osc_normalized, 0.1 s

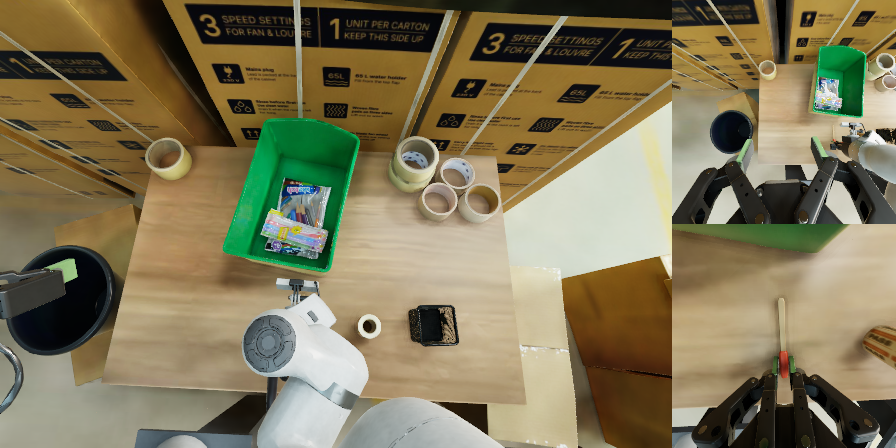R 273 81 17, -1 0 -100, 0 -100 0, 14. L 350 366 400, 49 2 -87, 3 -100 0, 86. Camera 293 -1 796, 31 1 -95, 5 -100 0

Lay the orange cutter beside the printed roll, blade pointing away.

[0.000, 0.000, 0.000, 0.000, 0.000, 0.000, 1.00, 0.000, 0.000, 0.000, 0.000, 0.000, 0.000, -1.00]
